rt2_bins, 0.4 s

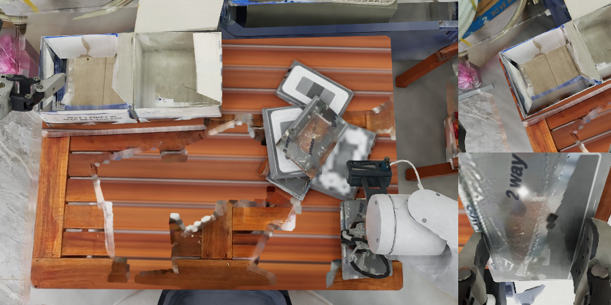R 254 -195 25, 1 0 -100, 6 -100 0, 71. L 455 339 249, 78 -23 -59, -29 -96 -1, 126. Camera 166 31 988, 23 2 -97, 7 -100 0

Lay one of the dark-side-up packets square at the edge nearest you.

0 128 128 121 128 128 128 194 128 128 128 128 128 128 0
